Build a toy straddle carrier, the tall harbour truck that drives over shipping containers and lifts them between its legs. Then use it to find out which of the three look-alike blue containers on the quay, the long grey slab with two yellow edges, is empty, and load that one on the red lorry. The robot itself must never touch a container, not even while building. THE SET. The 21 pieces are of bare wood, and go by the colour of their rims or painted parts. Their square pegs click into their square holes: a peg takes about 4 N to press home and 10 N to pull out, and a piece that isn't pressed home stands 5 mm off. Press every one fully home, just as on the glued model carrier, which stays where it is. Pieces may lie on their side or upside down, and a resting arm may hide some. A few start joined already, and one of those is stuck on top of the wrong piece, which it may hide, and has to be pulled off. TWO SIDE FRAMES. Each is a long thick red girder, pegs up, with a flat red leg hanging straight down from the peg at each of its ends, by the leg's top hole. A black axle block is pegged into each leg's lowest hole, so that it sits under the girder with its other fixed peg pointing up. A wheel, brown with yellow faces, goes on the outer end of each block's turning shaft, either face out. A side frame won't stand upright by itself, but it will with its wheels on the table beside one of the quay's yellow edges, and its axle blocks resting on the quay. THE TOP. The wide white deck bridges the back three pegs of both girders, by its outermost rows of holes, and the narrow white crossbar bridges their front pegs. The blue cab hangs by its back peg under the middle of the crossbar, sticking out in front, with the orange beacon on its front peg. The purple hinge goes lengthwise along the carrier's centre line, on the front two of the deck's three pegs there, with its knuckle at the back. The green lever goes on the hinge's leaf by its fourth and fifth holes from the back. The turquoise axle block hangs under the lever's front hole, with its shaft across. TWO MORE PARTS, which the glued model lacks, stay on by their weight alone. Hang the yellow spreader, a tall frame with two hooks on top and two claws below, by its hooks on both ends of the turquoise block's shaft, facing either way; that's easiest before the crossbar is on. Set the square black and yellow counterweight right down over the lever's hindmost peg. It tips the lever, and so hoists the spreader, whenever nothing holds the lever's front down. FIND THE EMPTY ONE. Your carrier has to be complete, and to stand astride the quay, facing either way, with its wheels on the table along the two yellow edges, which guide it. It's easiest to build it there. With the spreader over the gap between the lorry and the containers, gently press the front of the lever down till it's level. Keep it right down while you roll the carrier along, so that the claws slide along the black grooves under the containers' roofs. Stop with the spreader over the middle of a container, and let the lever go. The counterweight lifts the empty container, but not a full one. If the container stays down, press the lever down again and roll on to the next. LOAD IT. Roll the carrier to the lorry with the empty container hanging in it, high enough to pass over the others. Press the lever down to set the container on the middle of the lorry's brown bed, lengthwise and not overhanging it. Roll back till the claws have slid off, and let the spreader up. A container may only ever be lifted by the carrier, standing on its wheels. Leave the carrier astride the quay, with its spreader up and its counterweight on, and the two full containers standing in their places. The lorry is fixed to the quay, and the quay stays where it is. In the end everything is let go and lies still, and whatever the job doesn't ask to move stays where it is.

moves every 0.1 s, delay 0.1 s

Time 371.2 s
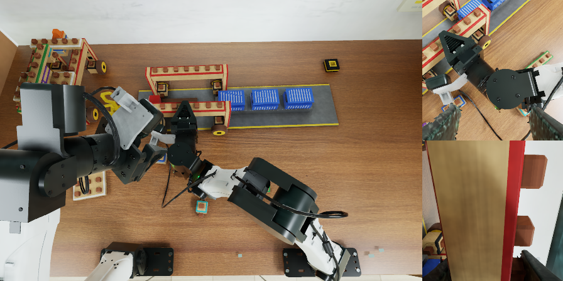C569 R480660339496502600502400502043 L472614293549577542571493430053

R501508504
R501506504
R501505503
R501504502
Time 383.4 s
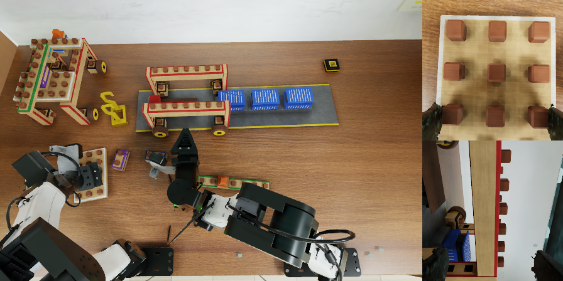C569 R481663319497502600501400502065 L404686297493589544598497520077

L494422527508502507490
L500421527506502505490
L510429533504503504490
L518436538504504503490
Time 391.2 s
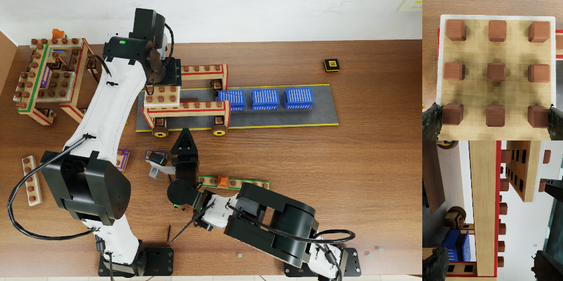C569 R481663319497502600502400502065 L464650355499590543600499504077

L499503498
L499503499
L499504498
L499504498498499500490
L499505498
L499505499
L499504498
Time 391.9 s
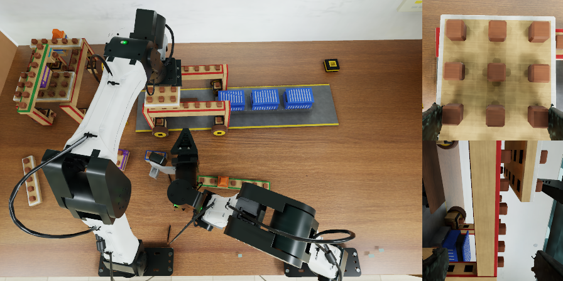C569 R481663319497502600502400502065 L464650355499591542600499504077

L499503498
L500504498
L500505498498499501490
L500506498
L499506498
L499506498
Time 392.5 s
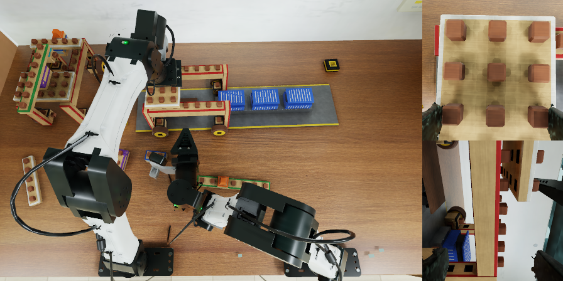C569 R481663319497502600502400502065 L464651355499591542600500504077

L499504498
L499504498
L500504498
L499504498
L499504498
L499503498
L499503498
L499503498
L500503498
L500503498
L500503498
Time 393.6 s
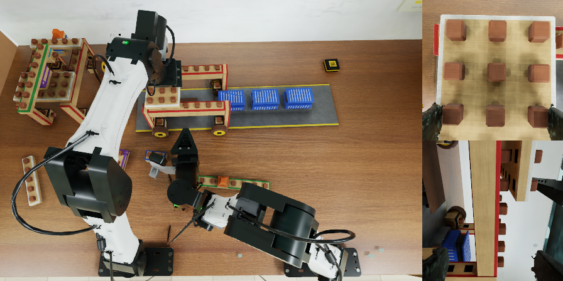C569 R481663319497502600502400502065 L464652355498591541600500504077

L500503498
L500503498
L500502498
L500502498
L500502498
L500502499
L500502499
L500502499
L500502499
L500502499
L500502499
L500502499
L500503500
L500503501
L500504501
L500504502
L500504502
L500503502
L500503502
L500503502
L500503502
L500503502
L500503502
L500503502
L500503502
L500502501
L500502501
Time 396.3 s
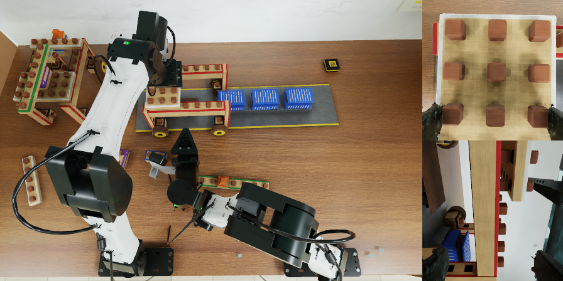C569 R481663319497502600502400502065 L464652355498591541600500505077

L500502501
hold
hold
hold
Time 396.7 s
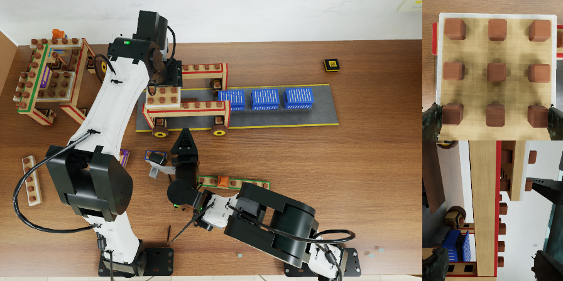C569 R481663319497502600502400502065 L464653356498591541600500505077

L500501500500500500517
L500501499500500500517
L500501499500500500515
L499492499
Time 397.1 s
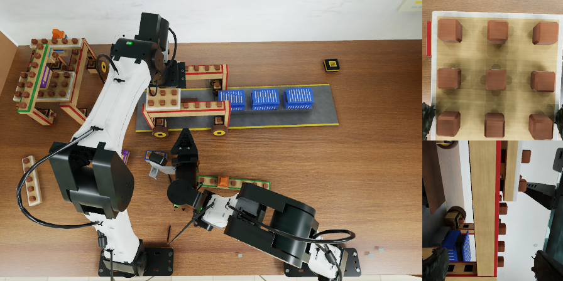C569 R481663319497502600502400502065 L464655356497592540600501505092

L500492498
L500492498
L500493498
L500493498
L500493498
L500493499
L500493499
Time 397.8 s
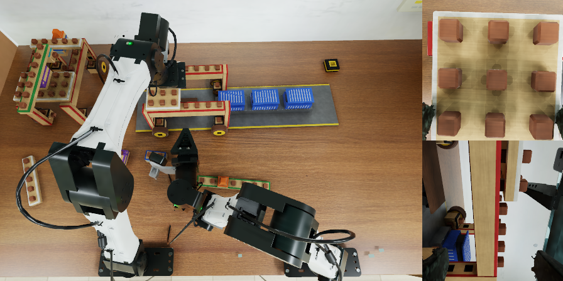C569 R481663319497502600502400502065 L464655356497592540600501505092

L500494499
L500494499
L500494500
L500494501
L500494501
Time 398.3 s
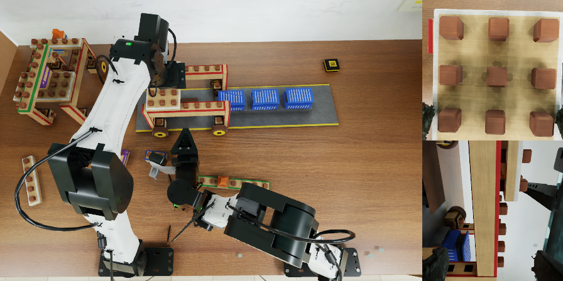C569 R481663319497502600502400502065 L464655355497592539600501505093

L500494501
L500495502
L500495502
L501496502
L501496502
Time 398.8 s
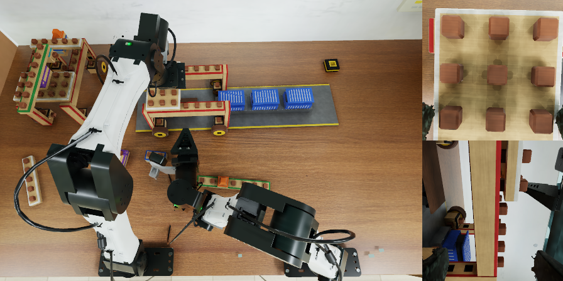C569 R481663319497502600502400502065 L464654355497592540600501505093

L500497502
L500497502
L500497502
L501497502
L501497502
L500497502
L500497502
L500498502
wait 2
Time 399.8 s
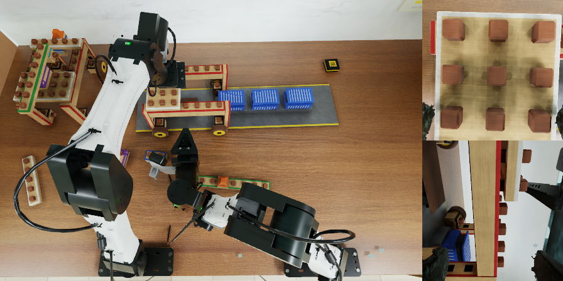C569 R481663319497502600502400502065 L464654355497591540600501505093

hold
hold
hold
hold
L500501500
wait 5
L500479493502500500500
L501458488504500499500
L501449477501500499500
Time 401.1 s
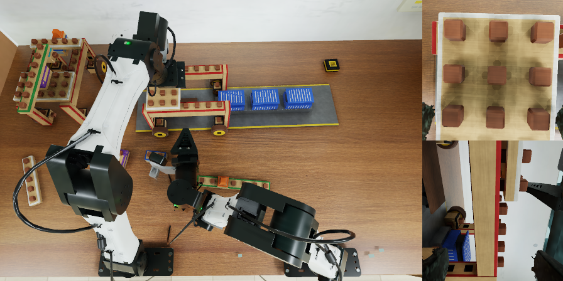C569 R481663319497502600502400502065 L463650353497592540600501505093

L503450471498501498500
L506481468489501498460
L508509470483501498460
L508527480486501498460
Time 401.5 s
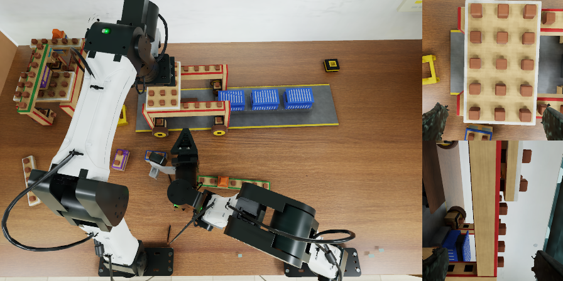C569 R481663319497502600502400502065 L463637342498594533600501504054

L507533490492500498467
L505535494492500499479
L504529492492499499494
L504517496495499499500
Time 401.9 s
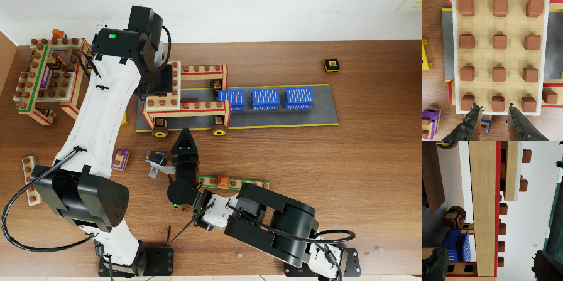C569 R481663319497502600502400502065 L463644341499596528600501503021

L504515495495499499500
L503513496495499499500
L503513496495499499500
L503513496495499500500
L503513496495499500500
L503513496495500500500
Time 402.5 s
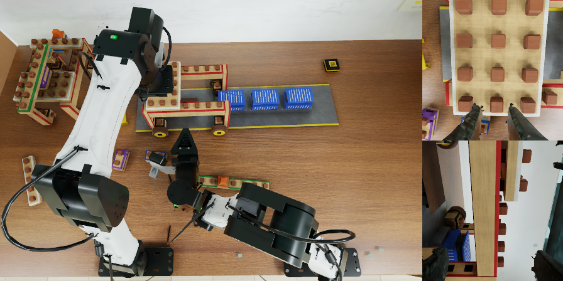C569 R481663319497502600502400502065 L464644341499596528600500504021

L502513496496500500500
L501511498496500500500
L501508500
L501504501
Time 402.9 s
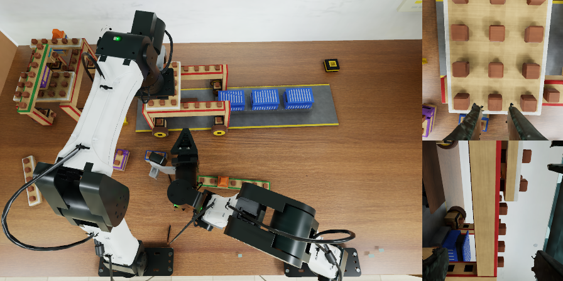C569 R481663319497502600502400502065 L464647339499597524600500504021

hold
L500498501
L500498501
L500498501
L500498501
L500498501
L500498501
L500498501
L500498501
L500498501
L499502502
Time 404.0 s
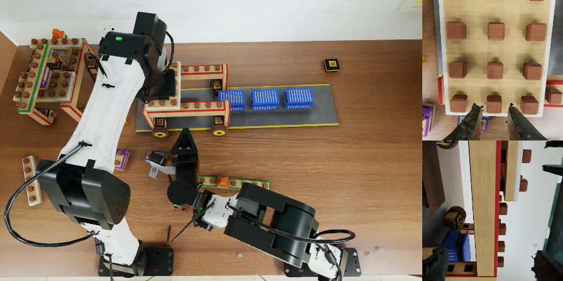C569 R481663319497502600502400502065 L464648340499597523600500504021

L499506503502500501500
L499509503
L498513499
L498514496
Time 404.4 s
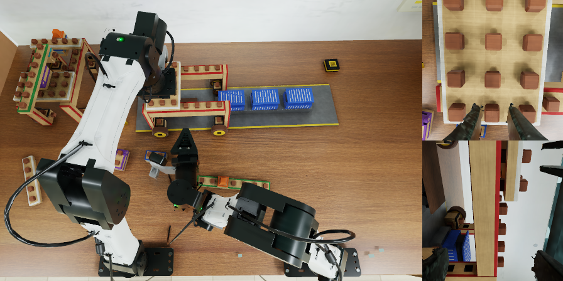C569 R481663319497502600502400502065 L465649341500597526600499504021

L498513496
L498511496
L498509495
L498508495
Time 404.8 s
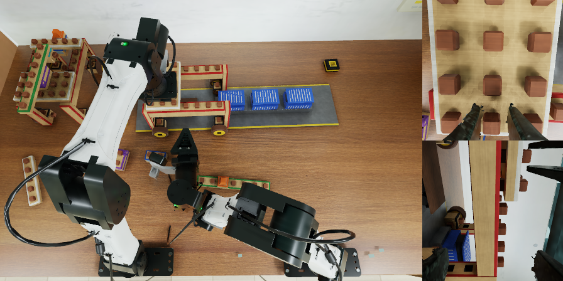C569 R481663319497502600502400502065 L465653341500597525600499504021

L498507495
L498512492497500501500
L498518489494500501500
L499528482489500501500
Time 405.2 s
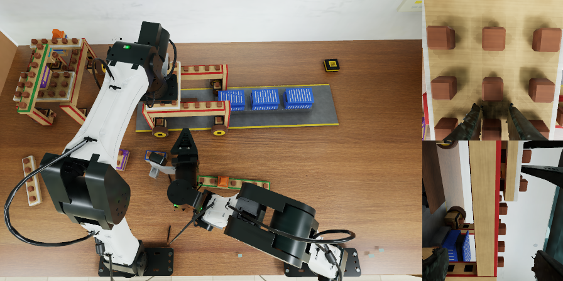C569 R481663319497502600502400502065 L465655341499597524600500504021

L499539475484501501500
L498551468479501502500
L498563461474501502500
L498571454469501502500
L498582446464501503500
L498578449466501503500
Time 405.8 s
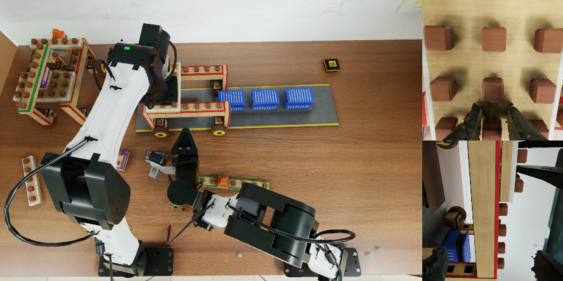C569 R481663319497502600502400502065 L465656340500598522600500504021

L498572453469501503500
L498572453469501503500
L498572453469501503500
L498572453469501503500
L498572453469501503500
L498557465477501502500
L499541477484501502500
L499527486490500501500
L499516495496500501500
L498504498500500501500
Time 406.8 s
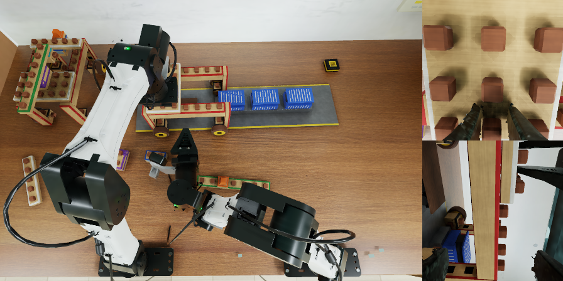C569 R481663319497502600502400502065 L465656339500598521600499504021

L498490502503500501500
L498486501
L498482501
L499479501
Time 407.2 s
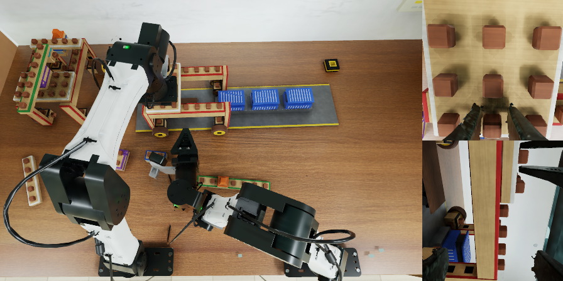C569 R481663319497502600502400502065 L465653339500598522600499504021

L499478501
L499486502
L499494503
L498501501
